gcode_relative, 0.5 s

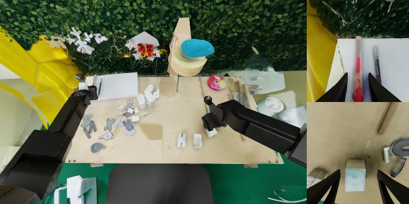R 429 -246 37, 1 0 -100, 32 -95 0, 63. L 641 359 46, 82 6 -57, 7 -100 0, 35. Base. Camera 216 20 656, 48 1 -88, -1 -100 -1

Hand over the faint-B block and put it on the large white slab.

T1 G91 G1 X3.5 Y0.0 Z-10.8 A-0.1 B-0.1 C-0.7 S63.3
T2 G91 G1 X-25.5 Y-14.9 Z10.5 A-0.3 B1.9 C-0.6 S36.7
